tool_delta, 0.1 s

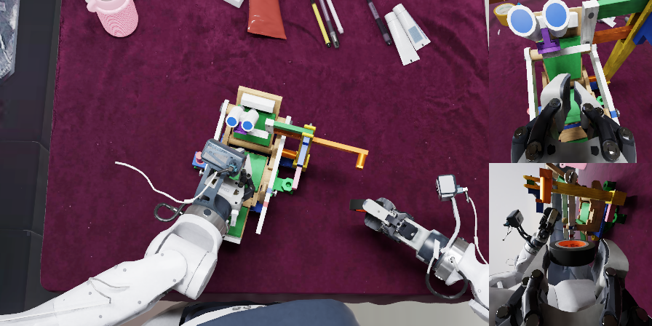R 221 1141 200, -79 18 59, 27 96 7, 59. L 1 1135 289, 43 39 82, 89 -3 -45, 3. Camera 1326, 0 97 24, 100 0 0

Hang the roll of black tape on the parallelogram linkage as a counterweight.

R515469527514514519460 L500500500500500500499
